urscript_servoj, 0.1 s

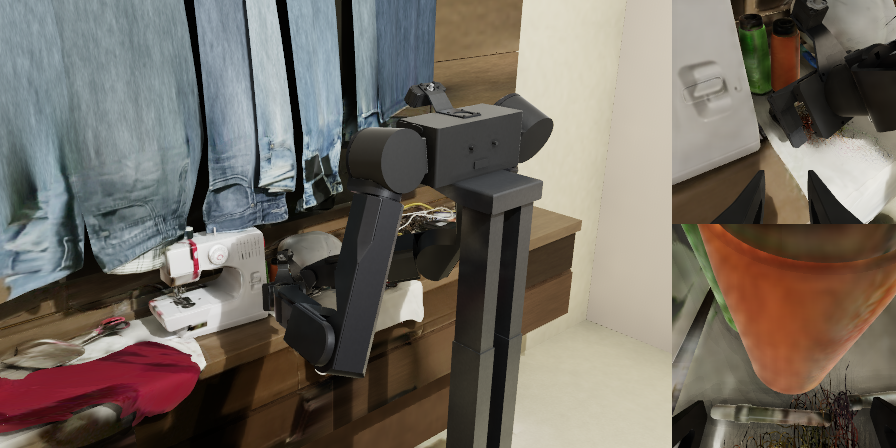R joints -24 -13 41 -49 -14 -31 25, 518 67 15, 74 9 -67, 14 -99 2, 98. L joints -9 -24 -11 97 20 -19 -16, 385 178 108, 78 -49 -38, -53 -84 0, 24. Camera -986 1161 906, 72 -61 -34, -64 -76 0
servoj([-0.4251, -0.2256, 0.7129, -0.8478, -0.2520, -0.5467, 0.4425]) # right
rq_move(5) # right
servoj([-0.1510, -0.4267, -0.1851, 1.6954, 0.3472, -0.3400, -0.2714]) # left
rq_move(193) # left

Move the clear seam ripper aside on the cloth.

servoj([-0.4304, -0.2325, 0.7066, -0.8397, -0.2603, -0.5434, 0.4448]) # right
rq_move(3) # right
rq_move(189) # left
